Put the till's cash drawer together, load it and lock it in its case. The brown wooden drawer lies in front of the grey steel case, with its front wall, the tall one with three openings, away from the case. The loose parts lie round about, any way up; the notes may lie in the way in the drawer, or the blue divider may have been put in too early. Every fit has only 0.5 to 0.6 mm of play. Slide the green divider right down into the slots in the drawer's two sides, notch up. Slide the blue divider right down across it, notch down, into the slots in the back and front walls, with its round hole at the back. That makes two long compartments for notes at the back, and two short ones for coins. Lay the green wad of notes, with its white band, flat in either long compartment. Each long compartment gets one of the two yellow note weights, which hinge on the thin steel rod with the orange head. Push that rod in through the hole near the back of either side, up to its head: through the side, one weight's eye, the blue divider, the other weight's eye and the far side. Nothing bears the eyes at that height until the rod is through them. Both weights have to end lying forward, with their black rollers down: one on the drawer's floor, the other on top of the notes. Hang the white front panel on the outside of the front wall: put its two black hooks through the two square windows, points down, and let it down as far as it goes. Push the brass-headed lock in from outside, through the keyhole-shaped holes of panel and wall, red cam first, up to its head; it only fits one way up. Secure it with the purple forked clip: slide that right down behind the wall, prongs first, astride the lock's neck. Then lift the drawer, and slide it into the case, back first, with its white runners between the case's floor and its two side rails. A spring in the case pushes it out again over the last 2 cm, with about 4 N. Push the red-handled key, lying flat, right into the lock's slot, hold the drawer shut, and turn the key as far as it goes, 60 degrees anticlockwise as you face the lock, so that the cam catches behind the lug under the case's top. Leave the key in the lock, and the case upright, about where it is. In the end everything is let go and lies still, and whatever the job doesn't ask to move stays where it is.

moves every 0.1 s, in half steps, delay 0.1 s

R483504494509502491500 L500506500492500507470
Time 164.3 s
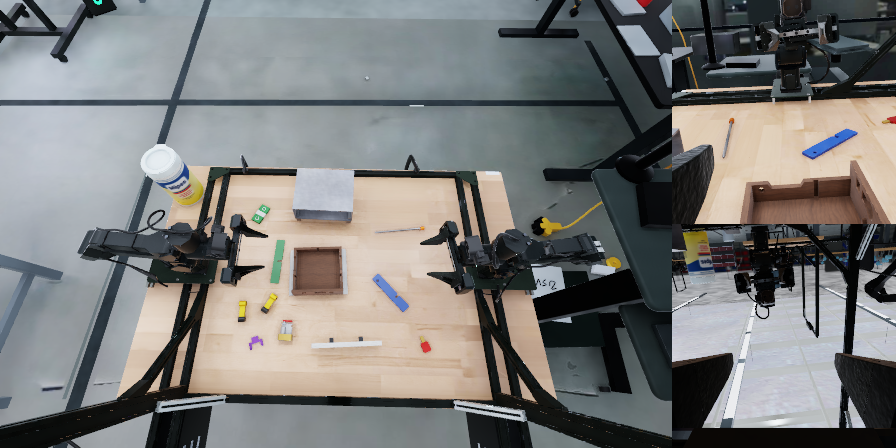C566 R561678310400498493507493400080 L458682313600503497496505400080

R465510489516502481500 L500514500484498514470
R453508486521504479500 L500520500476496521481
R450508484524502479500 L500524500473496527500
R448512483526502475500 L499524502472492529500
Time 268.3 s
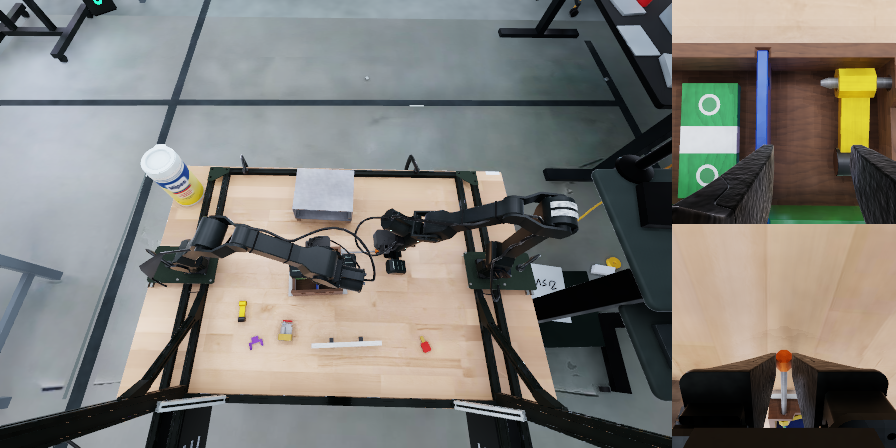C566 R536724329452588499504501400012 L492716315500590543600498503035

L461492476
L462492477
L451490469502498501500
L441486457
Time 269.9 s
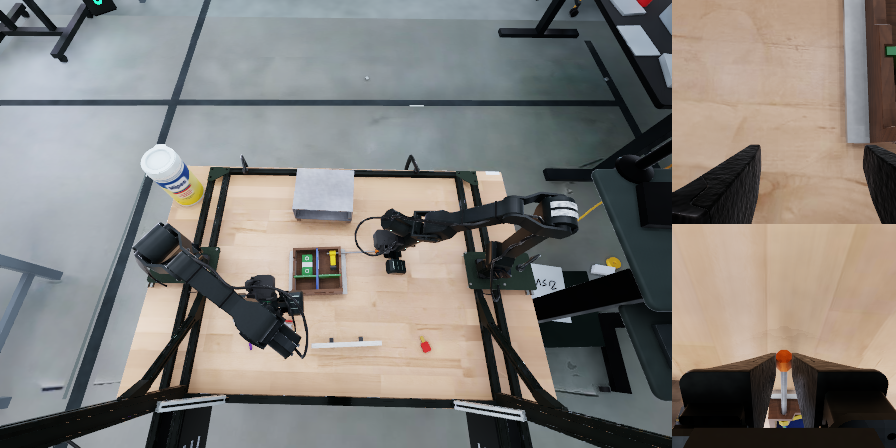C566 R536724329452588499504501400012 L456713289499588547600499503041

L465516476
L464516478
L455522469
L444528461502500501500
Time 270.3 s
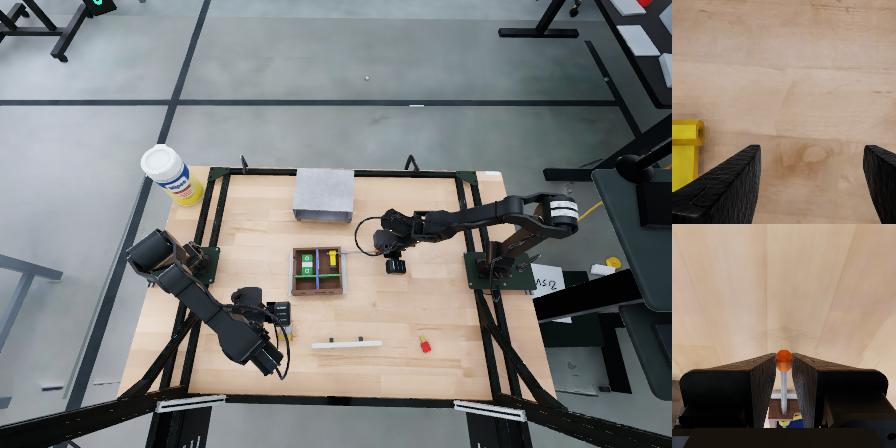C566 R536724329452588499504501400012 L448716282499588548600499503041

L467516477
L473512482
L470514480502500501500
L467516477
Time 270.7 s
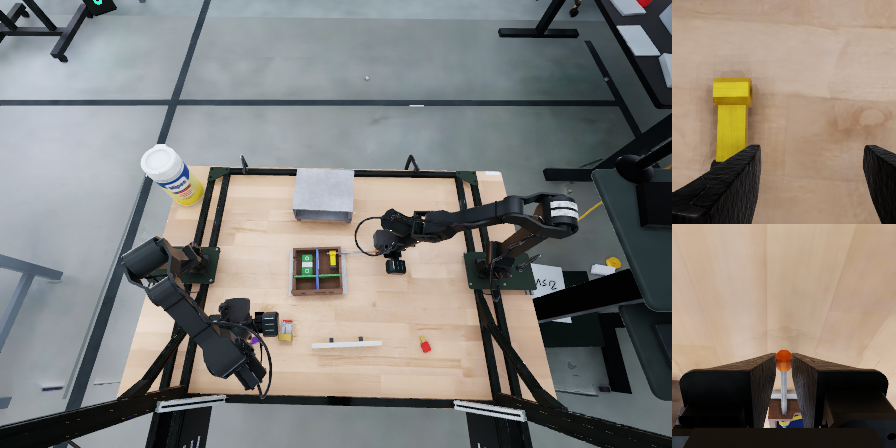C566 R536724329452588499504501400012 L440720277499587549600499503041

L475512483
L483508489
L484508492
L486508493502500501500
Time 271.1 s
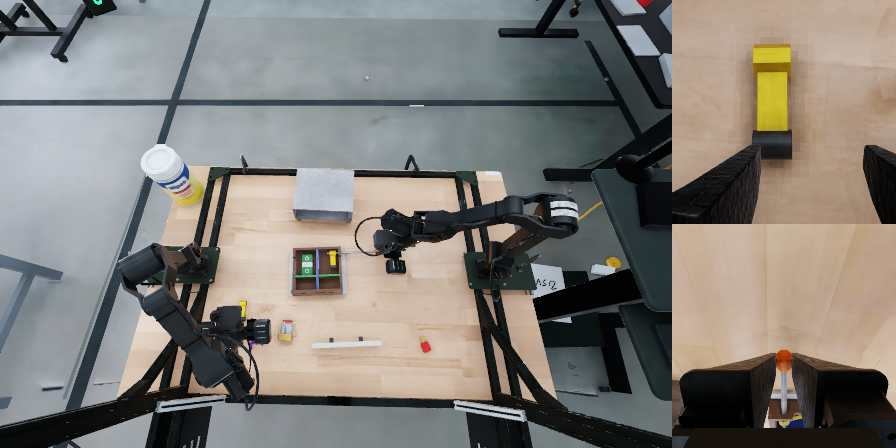C566 R536724329452588499504501400012 L435722273499587549600499503041

L487506494
L491504496
L493502496
L491504496
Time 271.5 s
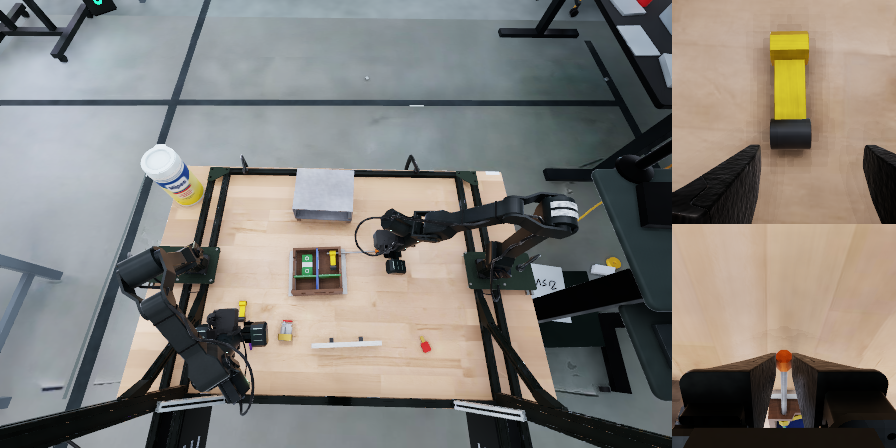C566 R536724329452588499504501400012 L433723272499587549600499503041

L491504496
L493504496
L496502498
hold
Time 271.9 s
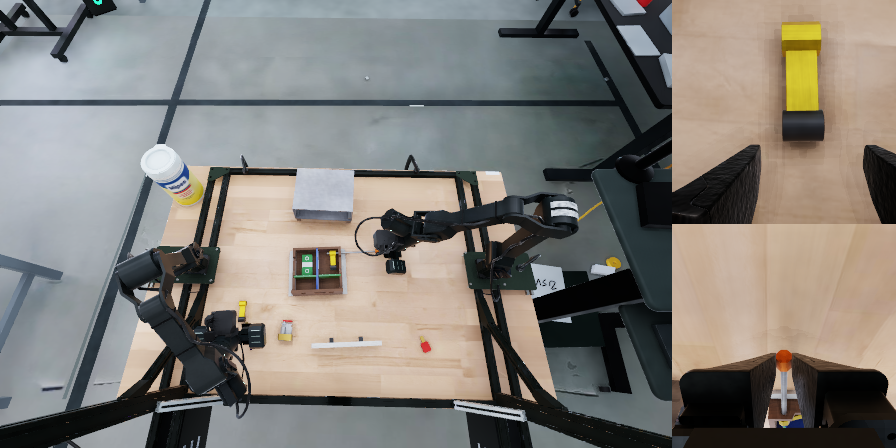C566 R536724329452588499504501400012 L432724271499587549600499503041

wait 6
L497512510502498501500
L495524520
L496526521
L499524515
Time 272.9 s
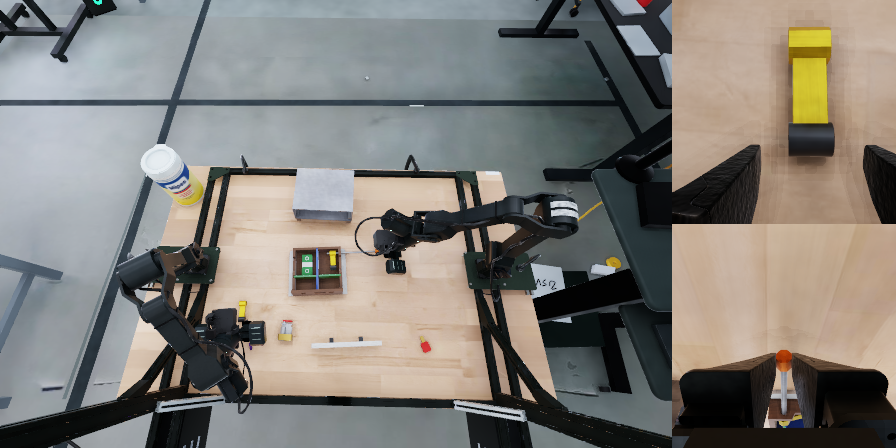C566 R536724329452588499504501400012 L431726273498586550600500505041

L501520512
L499518511
L500512504
L499504502
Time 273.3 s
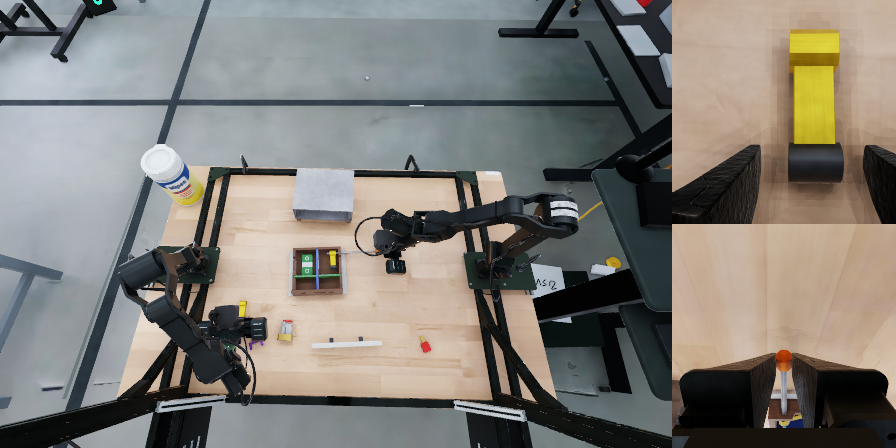C566 R536724329452588499504501400012 L431730275498587550600500505041

L500500500500500500460
L499500502502500501460
L502500501502500501472
L503500499500500500481
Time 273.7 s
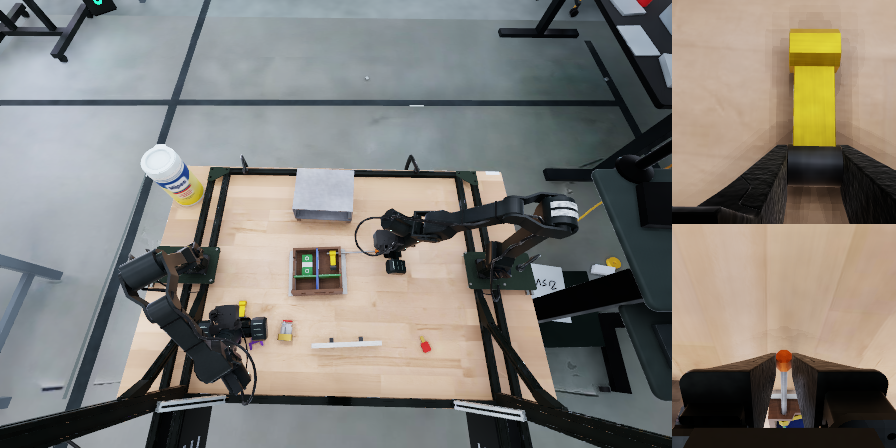C566 R536724329452588499504501400012 L431731275498586550600500505020

L500500500500500500481
L500500500500500500481
L499482502
L499464502
L500458500
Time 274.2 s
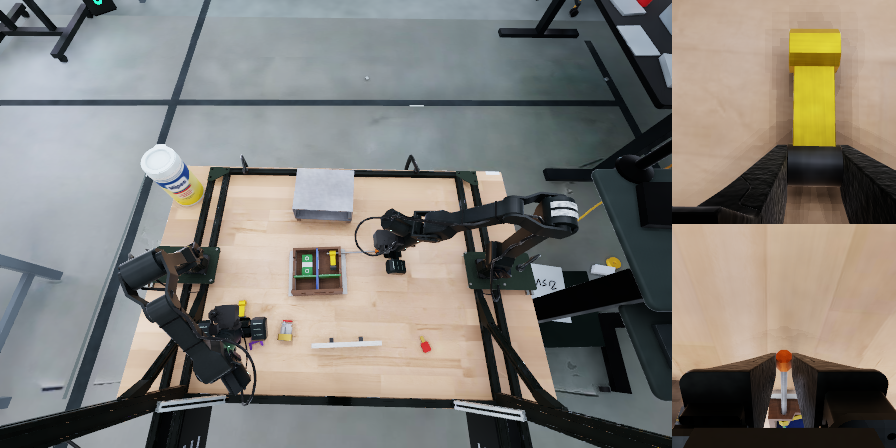C566 R536724329452588499504501400012 L431728276498586550600500505020

L500462500
L500480500
L500494500
hold
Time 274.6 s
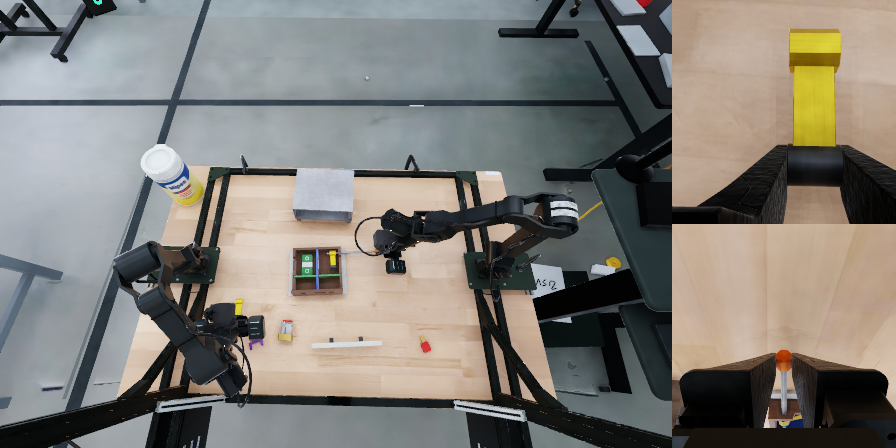C566 R536724329452588499504501400012 L431723276498586551600500505020

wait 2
L520490514503500499490
L538480530506500501490
L551474541506500501490
L552472544507500499490
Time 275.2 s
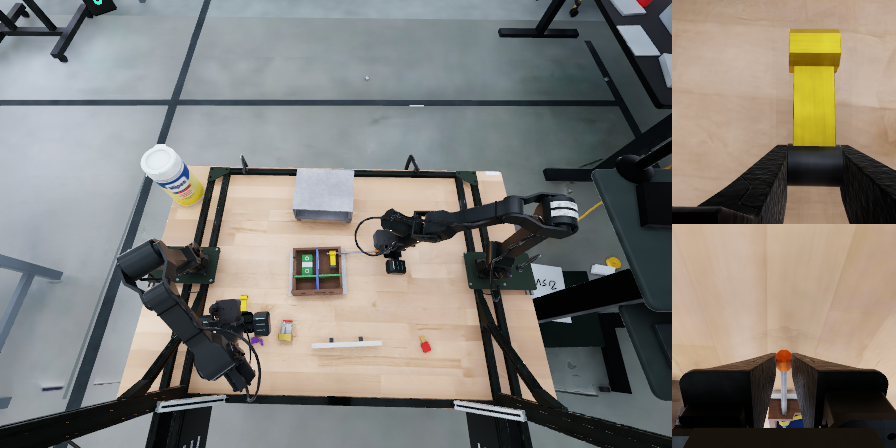C566 R536724329452588499504501400012 L436720280497585553600500505020

L554472545507500499490
L554472545509500500490
L556472544509500500490
L555474543507502499490
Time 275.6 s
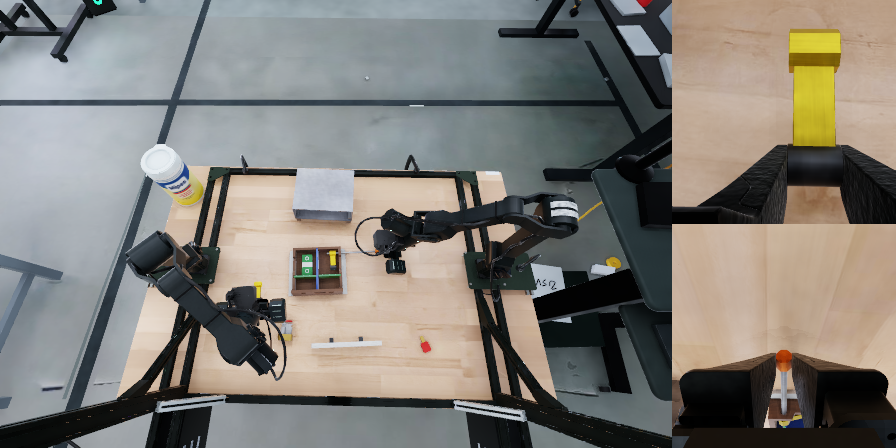C566 R536724329452588499504501400012 L447715288497582557600500505020

L535484529
L537496530506500501490
L548500538506500501490
L561500548509500500490
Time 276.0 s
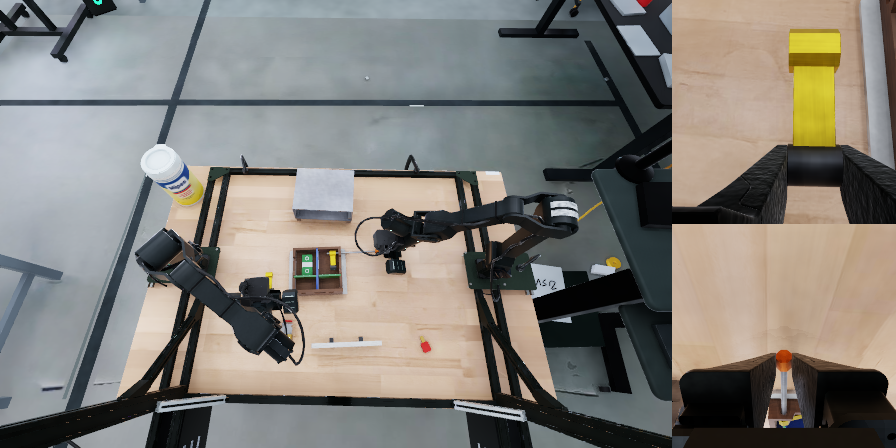C566 R536724329452588499504501400012 L455712295497580560600499505020

L537500530
L536510527504500500490
L545520536506500501490
L555522546509500500490
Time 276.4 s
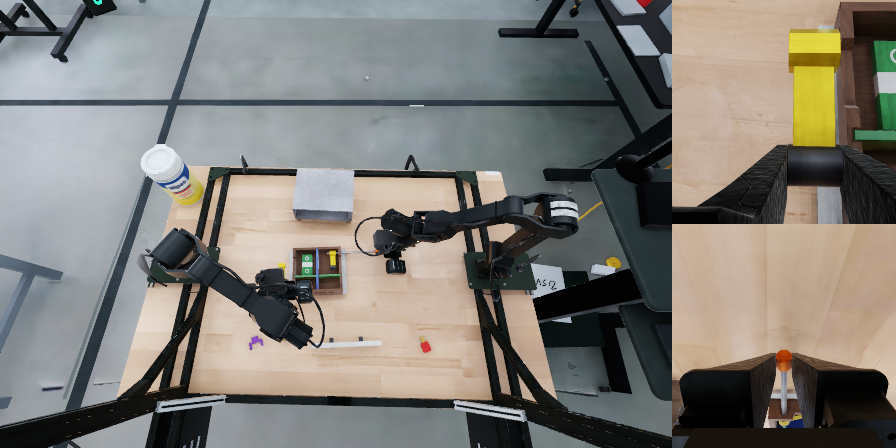C566 R536724329452588499504501400012 L464714302497577563600500505020

L538514528
L531514522
L530514524504500500490
L532514525
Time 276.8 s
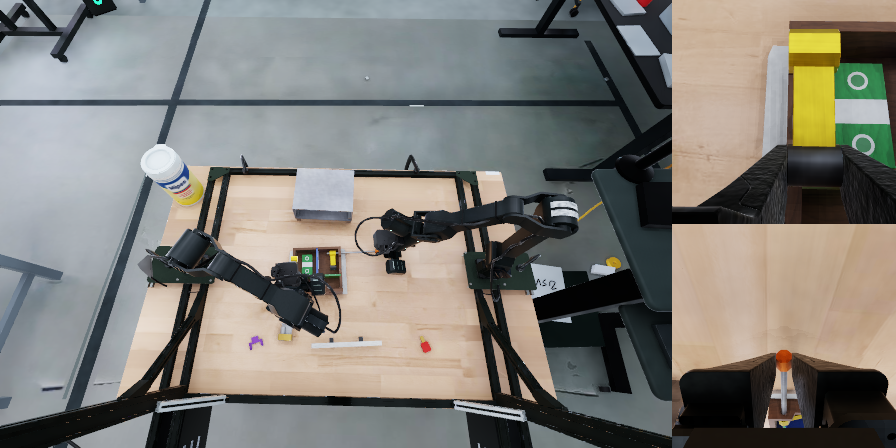C566 R536724329452588499504501400012 L472717308497575566600500505020

L526512520
L520508514502500501490
L516506513
L514506512504500500490
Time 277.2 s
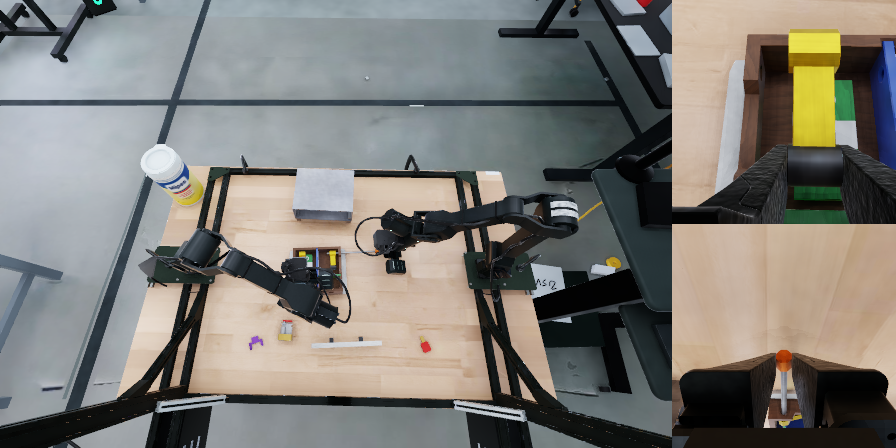C566 R536724329452588499504501400012 L477720312497574567600500505020

L512506508
L510504507
L508504506
L508504506
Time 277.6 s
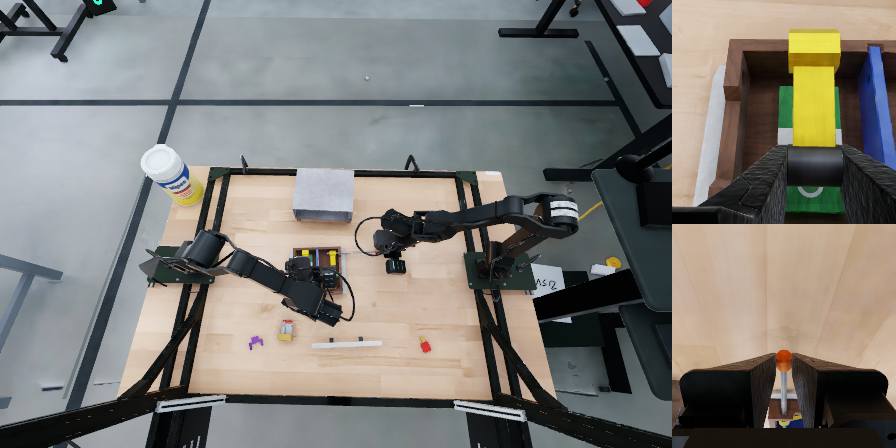C566 R536724329452588499504501400012 L479721314497573569600500505020

L508502506
L508502506
L505502503
hold
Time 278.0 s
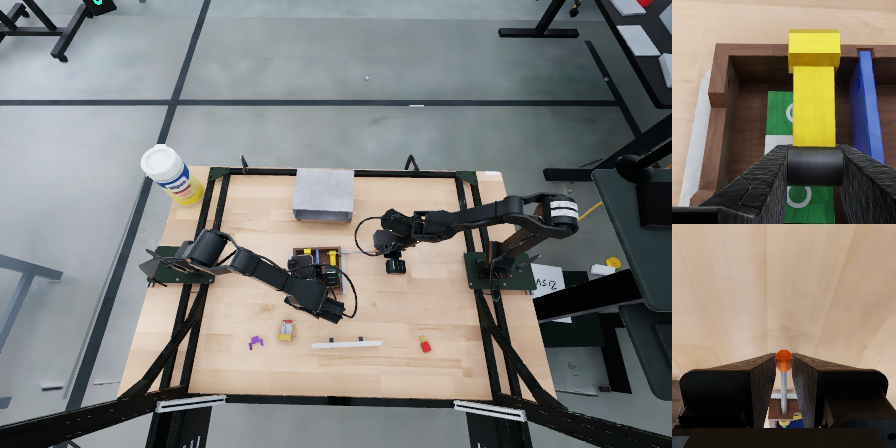C566 R536724329452588499504501400012 L481721315497573569600500505020

hold
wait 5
L500506500489500499490
R498498499 L503512499476500499490
L504514500469502500490
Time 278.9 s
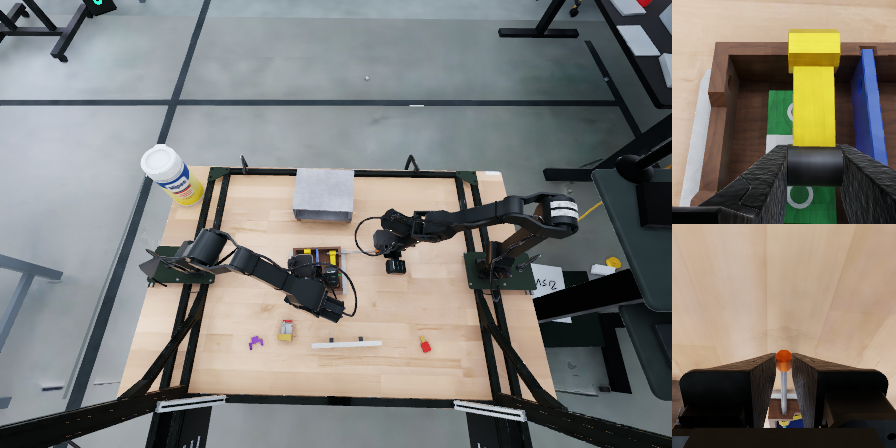C566 R536724329452588499504501400012 L481722315497576565600500505020

L504514497467502499490
L501516498476502499490
L503518499486500497490
L501512498
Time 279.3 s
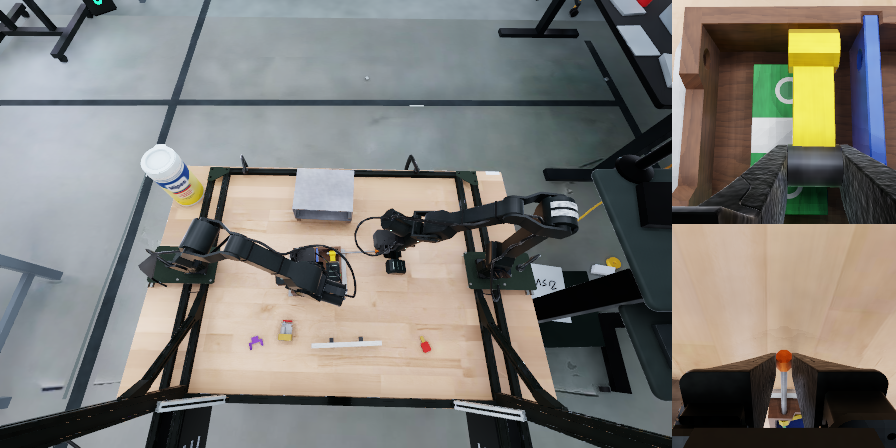C566 R536724329452588499504501400012 L482726315498587550600500504020

hold
R489500499
R476500499
R471500499
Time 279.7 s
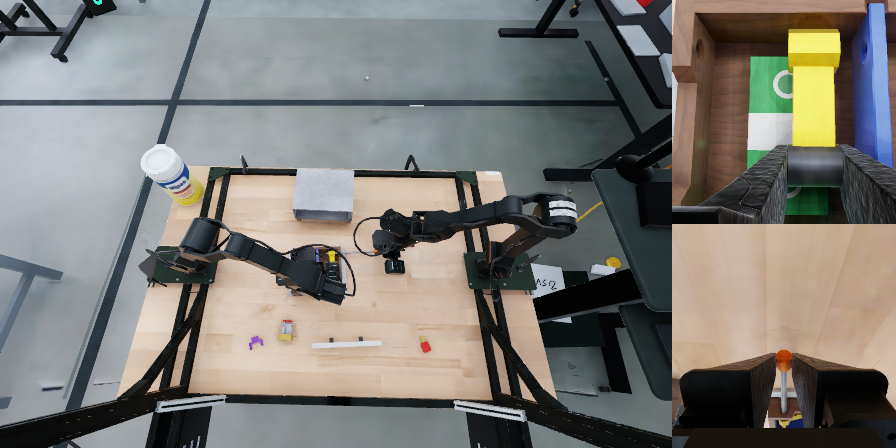C566 R535724329452588499504501400012 L482727314499587548600499504020

R471500499
R476498499
R479500498
R480500499
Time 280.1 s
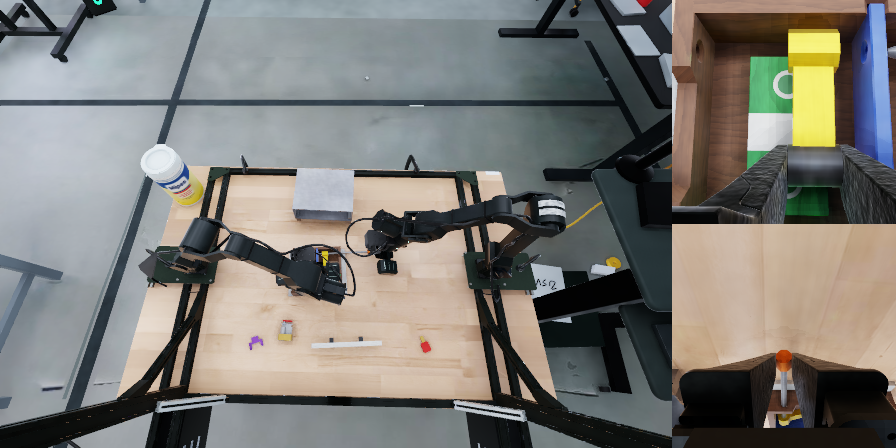C566 R529724329452588499504501400012 L482727314499587548600500504020

R480500499
R482500500
R480500499
R476498499
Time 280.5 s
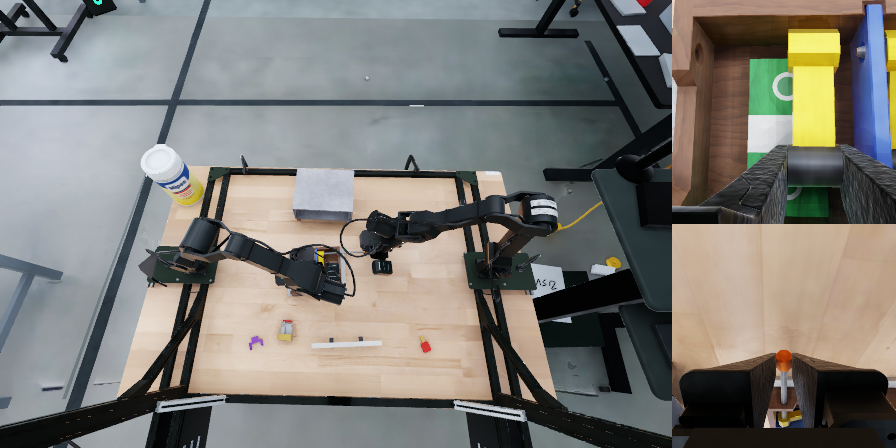C566 R525724329453588499504501400012 L481727315498587549600501504020

R472498497
R470498498
R465498498
R465498498
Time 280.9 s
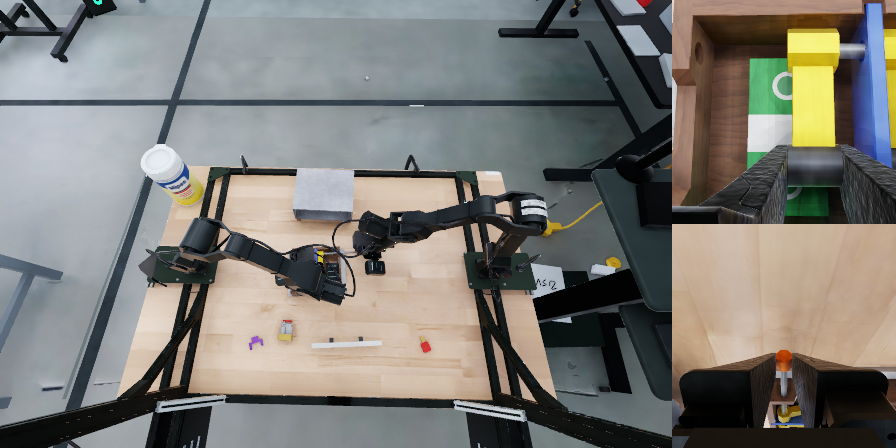C566 R520724328453588499504501400012 L481726314498587548600500504020

R467500499
R467498499
R472498497
R480498499
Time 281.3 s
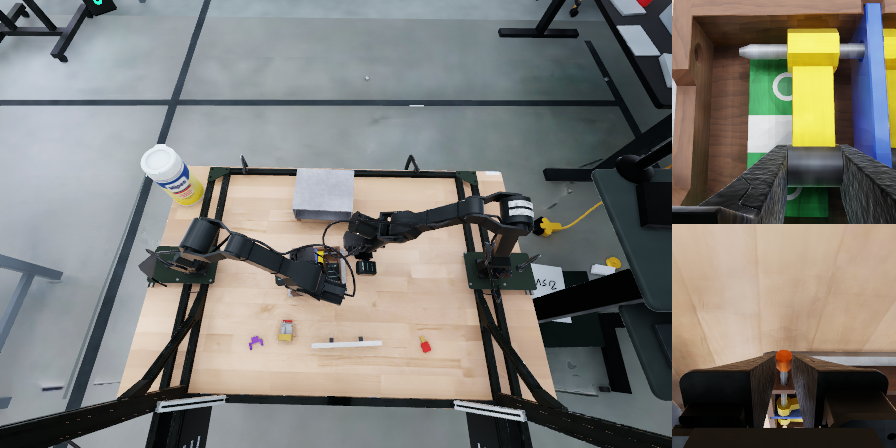C566 R514724328453588499504501400012 L481726314498587548600500504020

R482498500
R485498499
R487498500
R491498500
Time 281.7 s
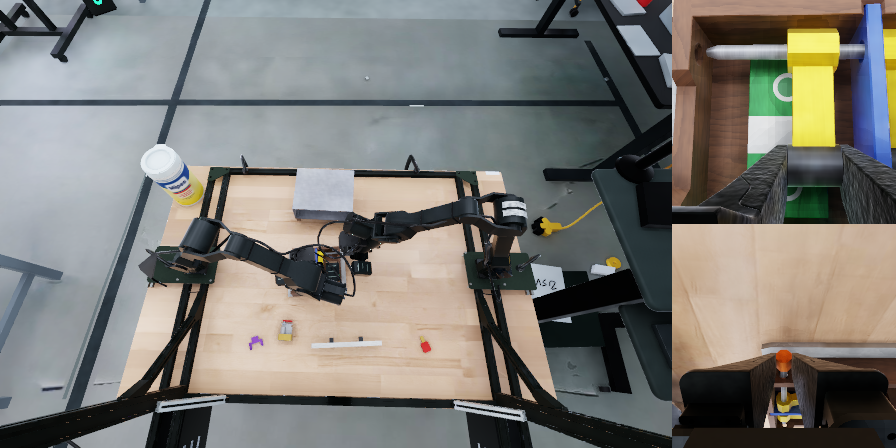C566 R511724328453588499504501400012 L481726314498587548600500504020

R491498500
R491498500
R489498499
R489498499
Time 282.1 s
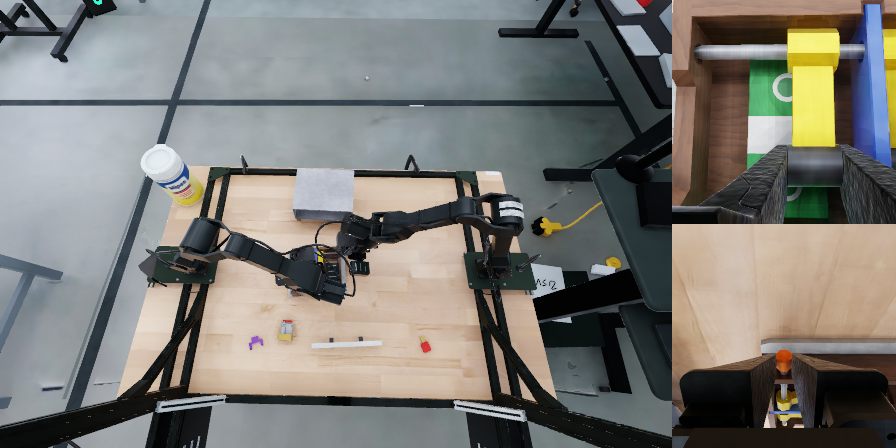C566 R509724328453588499504501400011 L481726314498587548600500504020

R492498498
hold
hold
hold
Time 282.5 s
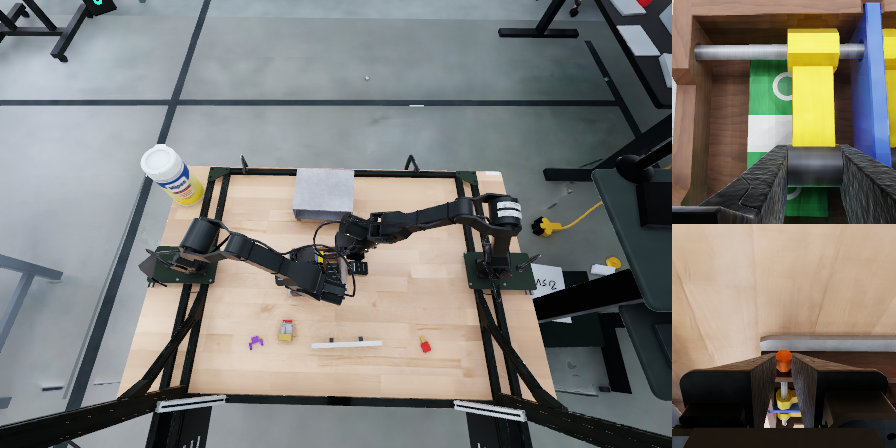C566 R508724328453588499504501400011 L481726314498587548600500504020

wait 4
L494498499497500501514
L486498497497498501509
L488500496497498501507
L496502500
R502500501500500500514 L499478493
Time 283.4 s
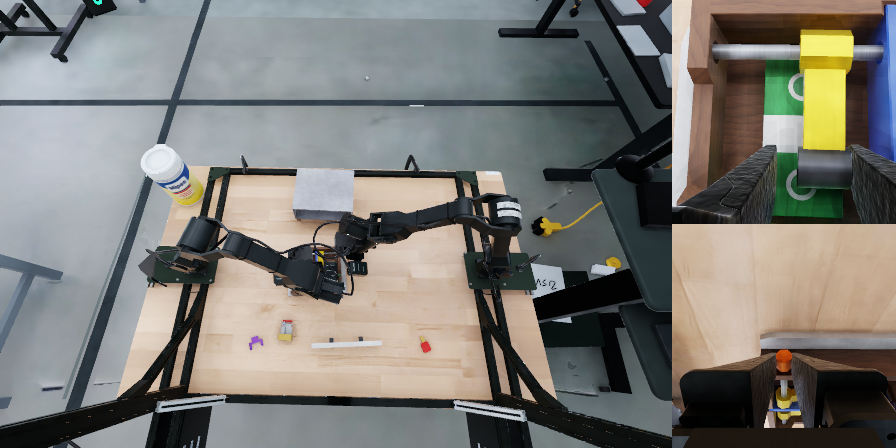C566 R508724328453588499504502400011 L480726314497588547600500505028

R501500503500500500513 L496454489
R511478501500500500511 L503440477498508504500
R521458502 L508438470496516504500
R524450501 L516458459493526505500
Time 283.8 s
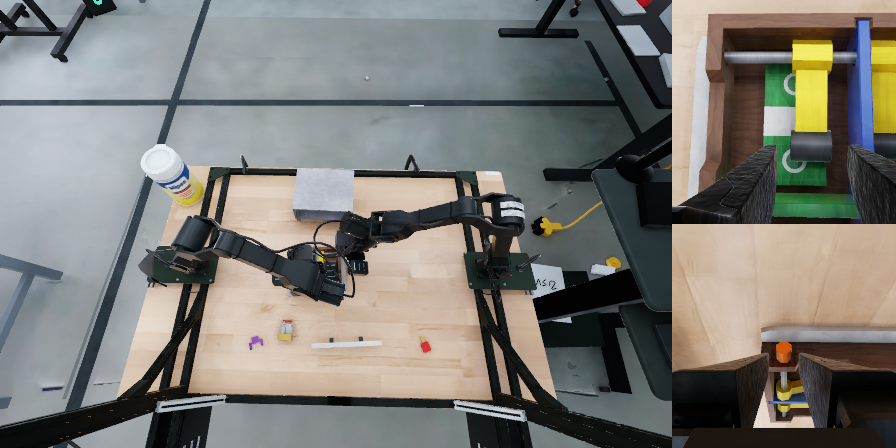C566 R509720328452588499504501400023 L481718311498589546600501502028

R524454501 L521474453490534506500
R513476500 L522482451490536506506
R506494501 L521482453492536507506
L524482452492536507500
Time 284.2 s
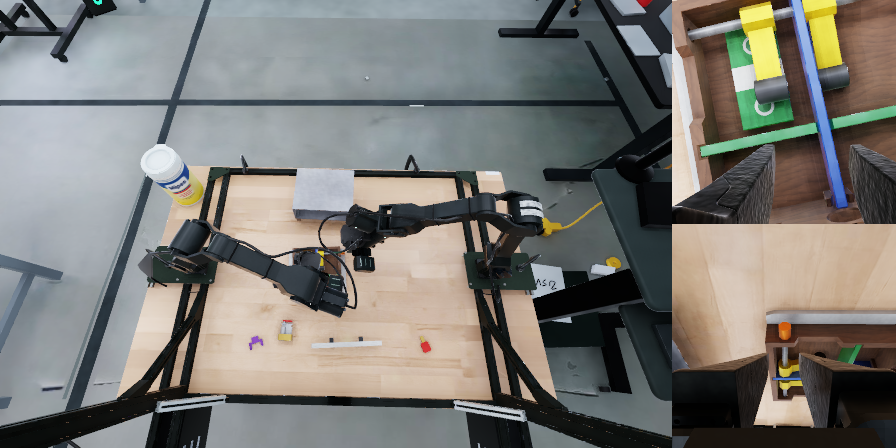C566 R512713328452588499504501400023 L485712302505591540598504479031

R503504499 L523484454492538507500
L521484453493538505500
L521484453493538505500
L521486453493538505500
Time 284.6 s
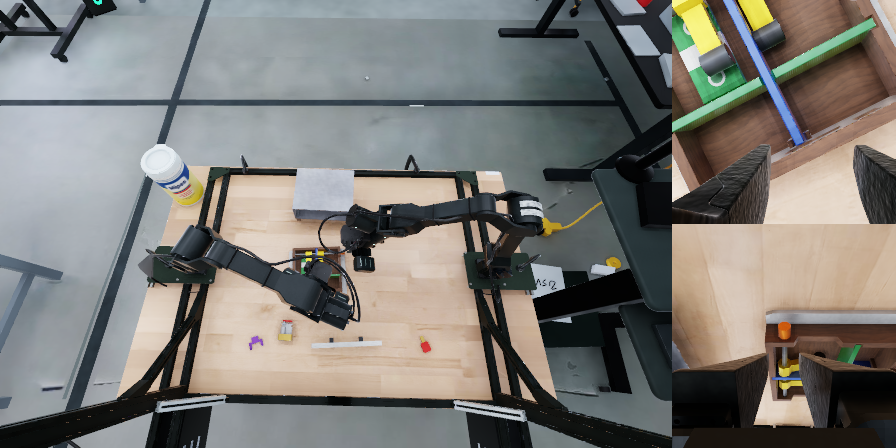C566 R512713328452588499504501400023 L490709293511594534589506455033

L521488453494538504500
L521492454496538504500
L521494454496538504500
L521494453495538502500
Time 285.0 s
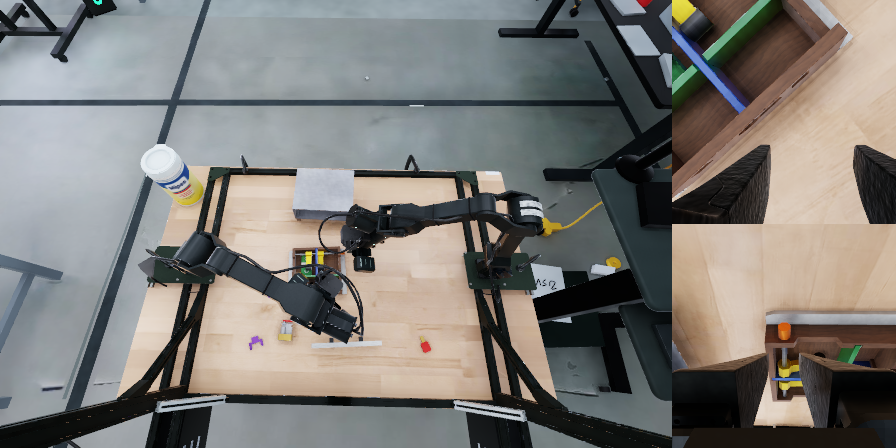C566 R512713328452588499504501400023 L495707283516595525572506431033

L522496455495538502500
L521500453496538503500
L521502453496538503500
L521504453496538500500
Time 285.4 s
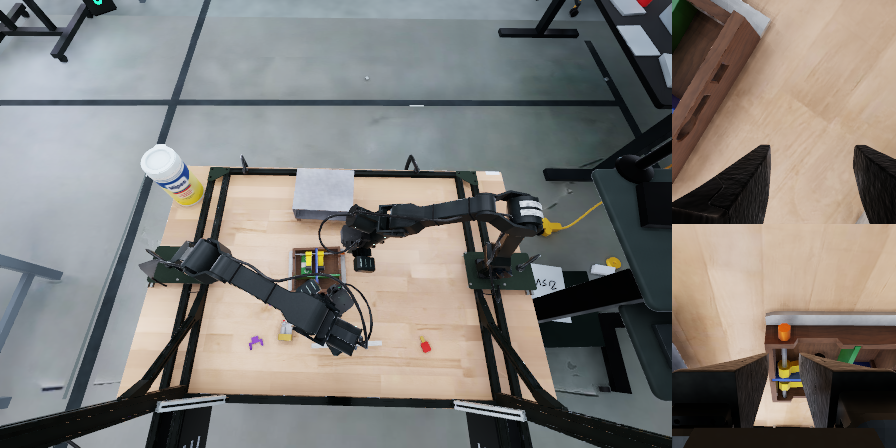C566 R512713328452588499504501400023 L500706275520596518554505416033

L521504454496538498500
L522502455498538499500
L521502457498536499500
L512502472498522499500
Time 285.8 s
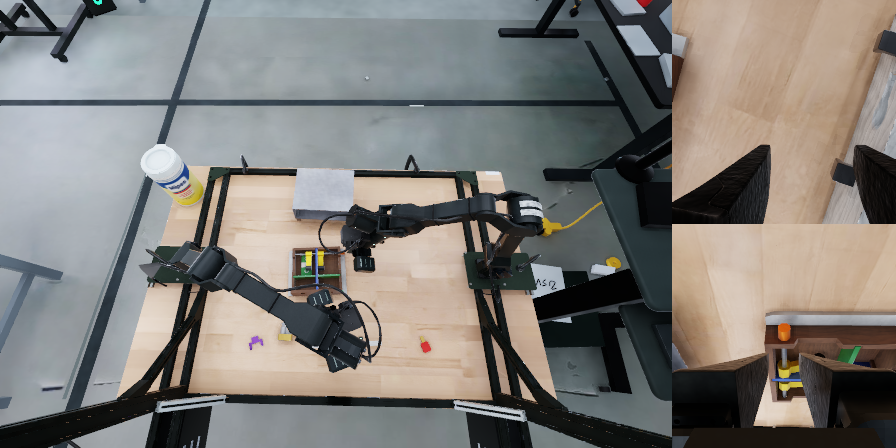C566 R512713328452588499504501400023 L504707266524597510530502405033

L509504478498518499500
L509502478498518499500
L509502478500520500500
L505502480500516500500
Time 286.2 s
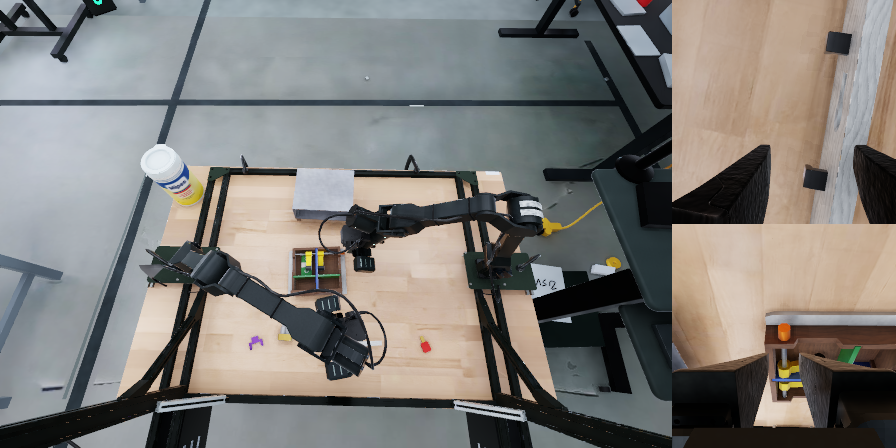C566 R512713328452588499504501400023 L507708261526596505517501401033

L504502487500510500500
L501502489500508500500
L504502488500508500500
L501502489500508500500
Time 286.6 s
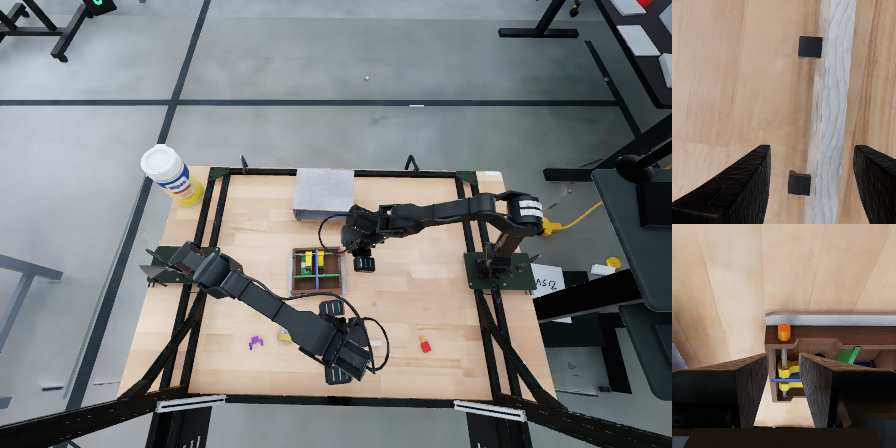C566 R512713328452588499504501400023 L508708259527596503510501400033

L502500487498508499500
L501502489500508500500
L503500490500508500500
L499502493
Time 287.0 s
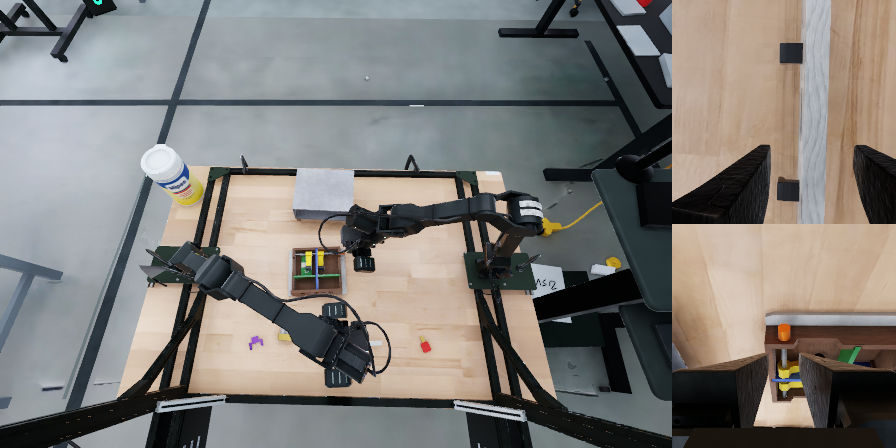C566 R512713328452588499504501400023 L509708257527596501504500400033

hold
hold
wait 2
L504514497
L507526495
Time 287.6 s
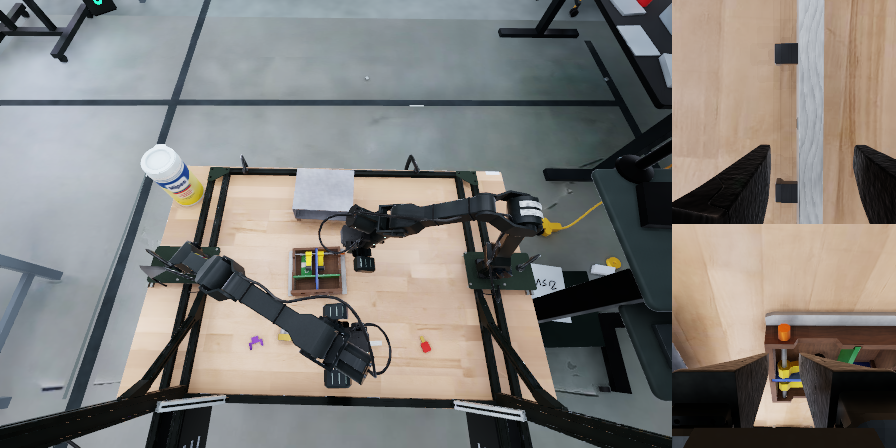C566 R512713328452588499504501400023 L509709257527596501503500400033

L508530497
L507526499
L506522501
L504522500
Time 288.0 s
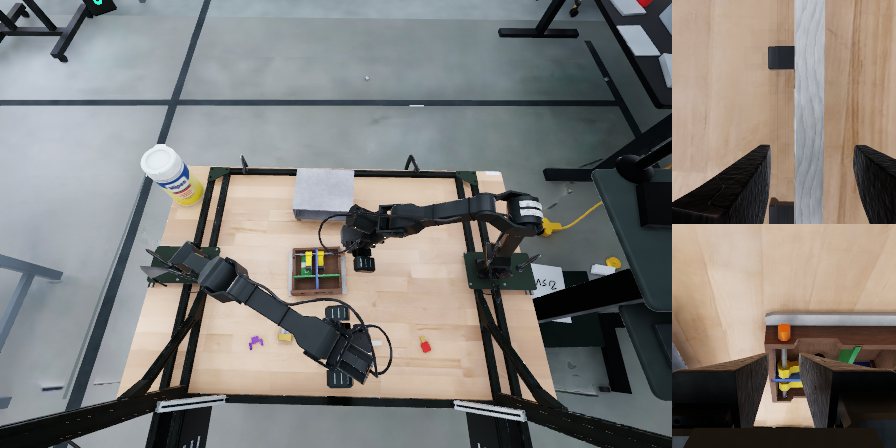C566 R512713328452588499504501400023 L511714256527596501503500400033

L503514499
L501506498
L498500499500500500467
L498500499500500500467
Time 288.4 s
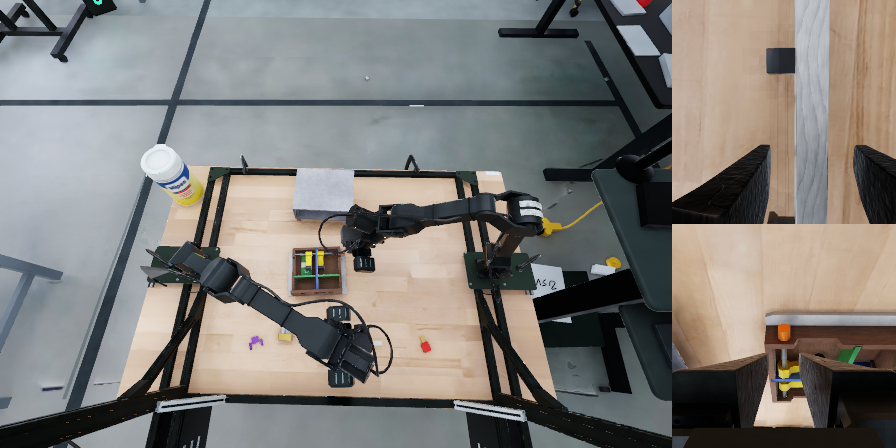C566 R512713328452588499504501400023 L511716256527596501503500400021

L498502499500500500480
L500502500500500500489
L499500502500500500489
L501498498500500500489
